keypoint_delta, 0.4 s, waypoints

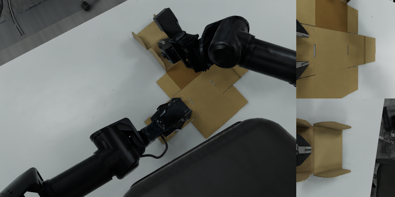R 50 833 315, -36 83 43, 76 -1 65, 0. L 112 853 108, 59 63 50, 64 0 -77, 41. Camera 872, 0 99 16, 100 0 0

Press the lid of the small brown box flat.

R499509498502502499502502499 L497505498493504501499504494
